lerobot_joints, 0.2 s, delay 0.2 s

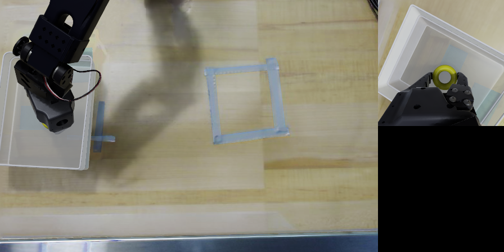R joints 33 19 5 48 -119, 218 -148 20, 24 -18 -95, -88 -45 -14, 38. Camera 351 47 702, -18 -2 -98, -2 100 -1
{"j1.pos": 33.2, "j2.pos": 19.5, "j3.pos": 5.5, "j4.pos": 47.8, "j5.pos": -118.7, "grip.pos": 33}

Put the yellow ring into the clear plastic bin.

{"j1.pos": 33.3, "j2.pos": 19.5, "j3.pos": 5.6, "j4.pos": 47.5, "j5.pos": -118.9, "grip.pos": 18}
